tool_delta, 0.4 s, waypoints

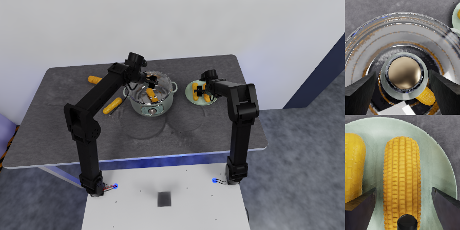R 189 826 705, 3 83 55, 100 -1 -4, 68. L -146 672 658, 26 78 57, 91 -1 -40, 66. Camera 860, -2 83 55, 100 3 0

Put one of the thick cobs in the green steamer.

R499498508501500500495 L502500508500501500499
